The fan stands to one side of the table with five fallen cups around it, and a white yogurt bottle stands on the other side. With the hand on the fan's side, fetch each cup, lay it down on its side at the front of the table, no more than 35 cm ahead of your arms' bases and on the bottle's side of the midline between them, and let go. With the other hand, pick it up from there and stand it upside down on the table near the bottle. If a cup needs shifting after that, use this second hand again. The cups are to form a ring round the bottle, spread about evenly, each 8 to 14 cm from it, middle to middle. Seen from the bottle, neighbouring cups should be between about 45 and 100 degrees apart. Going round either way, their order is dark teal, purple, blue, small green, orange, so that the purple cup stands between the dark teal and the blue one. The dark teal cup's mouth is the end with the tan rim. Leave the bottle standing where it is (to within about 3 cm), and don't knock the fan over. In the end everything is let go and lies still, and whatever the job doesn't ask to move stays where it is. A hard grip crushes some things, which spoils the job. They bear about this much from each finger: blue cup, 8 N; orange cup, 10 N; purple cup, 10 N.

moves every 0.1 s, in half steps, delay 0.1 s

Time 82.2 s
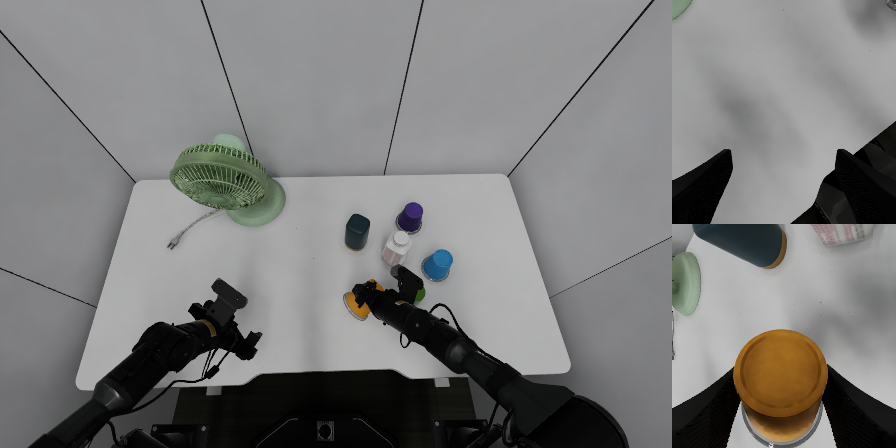C562 R520701307461575553573560469060 L449695289523593528580498440087

R527500538537502455500
R529506535531504452500
R529506537530504450500
R527502536528504448500
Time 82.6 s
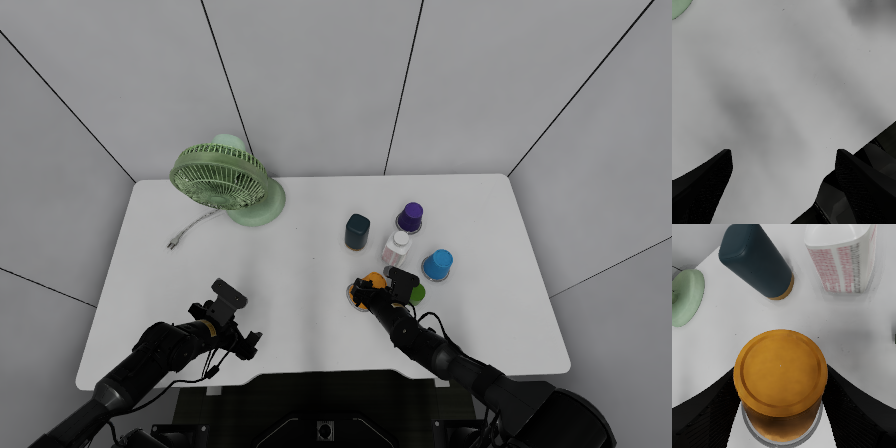C562 R522701312475570567585548481060 L449695289523593528580498440087

R525502536528504448500
R525506534526506447500
R526508532524508449500
R524520530522508449500
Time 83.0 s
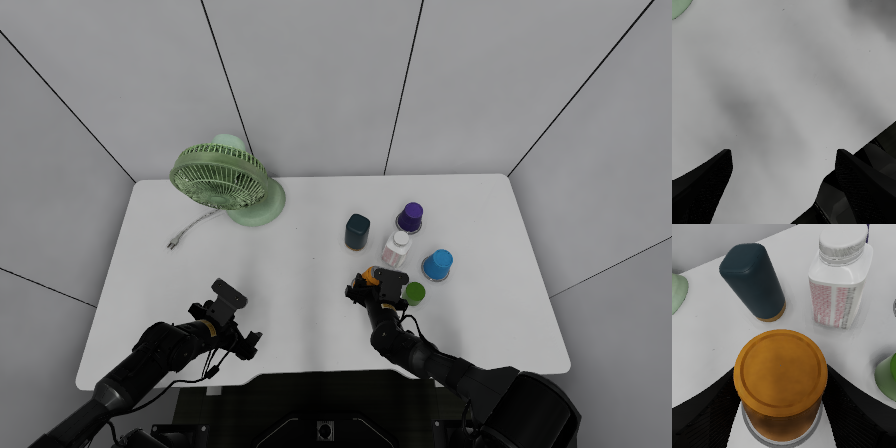C562 R524702317493565576595527486060 L449695289523593528580498440087

R522530528520510448500
R521524519516508462500
R518520513512506475500
R517518509508504485500
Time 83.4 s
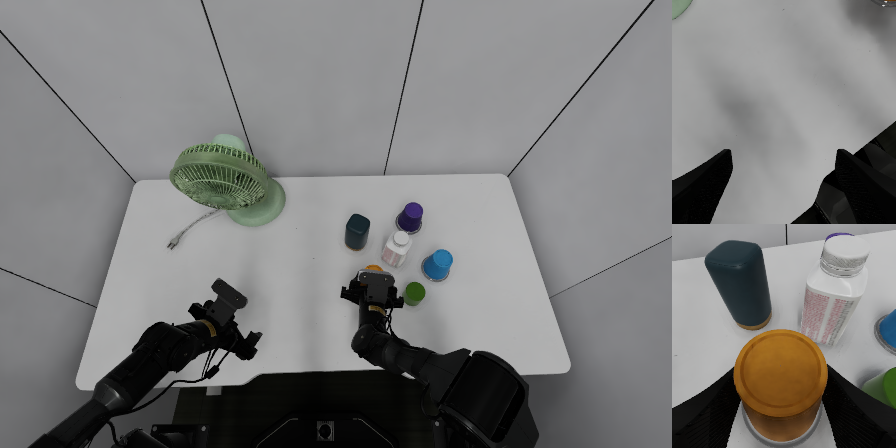C562 R526707320508559581599506486060 L449695289523593528580498440087

R511518508508504489500
R509516507507502493500
R509514507507502493500
R509512507505502493500
